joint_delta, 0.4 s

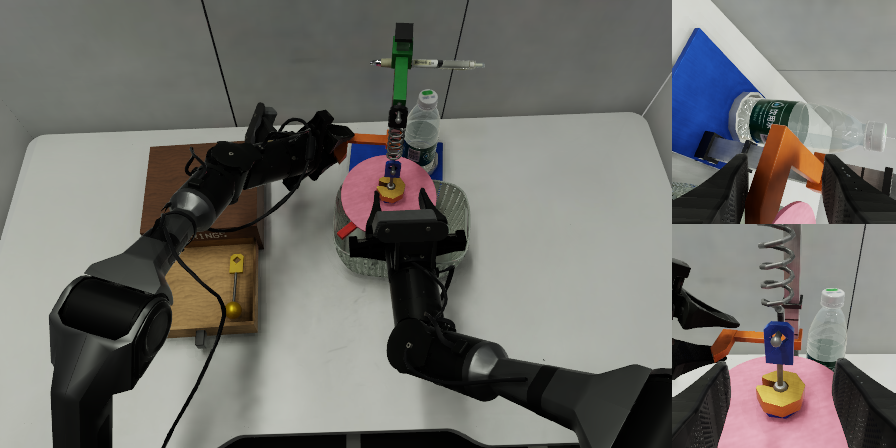R joints 52 104 -54 66 -55 -42, 403 -68 226, 98 3 -17, 3 -100 0, 51. L joints -17 130 -102 -73 30 4, 553 12 156, 55 -69 -48, 23 -43 87, 36. Camera 11 6 880, 48 2 -88, -2 -100 -3

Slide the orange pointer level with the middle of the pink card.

R500500500500500500501 L501501499493500506500
